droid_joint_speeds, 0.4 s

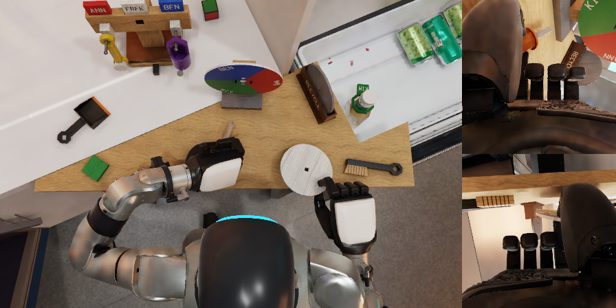R joints 62 -25 -9 -24 -67 -23 -60, 162 -168 41, 64 65 -41, 57 -5 82, 5, tips -61 91 180, -67 113 184, -56 85 122, -74 95 116, -93 101 109. L joints -11 58 0 -41 94 -59 15, 250 46 16, 56 -20 -80, 33 94 -1, 23, tips -24 -74 194, -26 -118 199, -29 -83 134, -49 -87 131, -70 -93 128. Camera 81 27 878, 18 0 -98, -1 -100 0

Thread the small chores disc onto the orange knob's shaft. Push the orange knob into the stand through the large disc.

[-0.16, -0.26, 0.03, -0.32, 0.94, -0.01, 0.82, 1.00, 0.000, 0.000, 0.000, 0.000, 0.000, 0.000, 0.000, 0.000, 0.000, 0.000, 0.000, 0.000, 0.000, 0.000, 0.000, 0.00, 0.08, -0.07, 0.01, -0.02, 0.10, 0.00, 0.93, 0.000, 0.000, 0.000, 0.000, 0.000, 0.000, 0.000, 0.000, 0.000, 0.000, 0.000, 0.000, 0.000, 0.000, 0.000]
